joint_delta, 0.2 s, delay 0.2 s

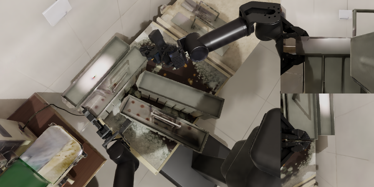R joints 91 -133 -69 -100 -115 -1 -50, 627 -194 190, 75 -4 -67, -6 -100 0, 4. L joints -70 45 -114 -87 13 33 52, 643 237 170, 99 -13 1, 1 0 -100, 42. Camera 341 192 1065, 16 -21 -96, -79 -62 0

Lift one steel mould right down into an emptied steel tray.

R479508489480497505489496 L475525502454495522507458
